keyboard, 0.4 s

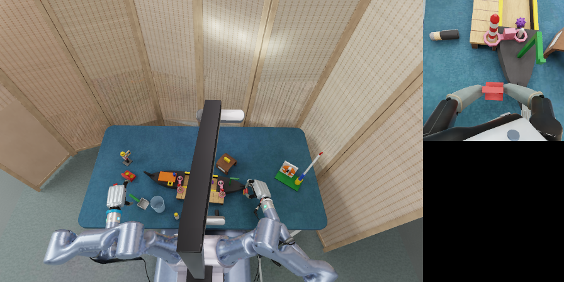R 206 1193 469, -60 79 12, 7 -10 99, 23, tips 3 76 131, 5 123 137, -7 87 84, -25 86 81, -44 91 80. L -401 1160 445, 27 85 46, -19 -42 89, 98, tips -2 38 136, -2 153 144, 11 83 87, 29 83 82, 48 89 80. Camera 1333, 1 83 55, 100 -2 0

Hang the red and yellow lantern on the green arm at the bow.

R> a10 r6 w13 k4 e1 j1 x23
